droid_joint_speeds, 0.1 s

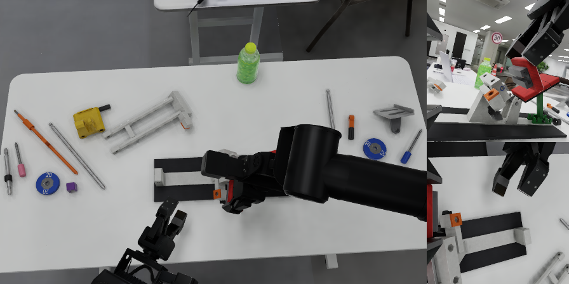R joints -72 -37 86 -111 -58 64 18, 400 -28 163, 4 40 -92, 99 -16 -2, 64. L joints -2 49 -61 -107 -39 19 31, 384 95 115, 86 -51 -4, -16 -18 -97, 75. Camera 154 25 1107, 37 -2 -93, -6 -100 0

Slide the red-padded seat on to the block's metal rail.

[-0.30, 0.28, 0.58, 0.46, 0.60, -0.35, 0.66, 0.79, -0.39, 0.02, -0.05, 0.13, -0.07, -0.27, -0.64, 0.30]
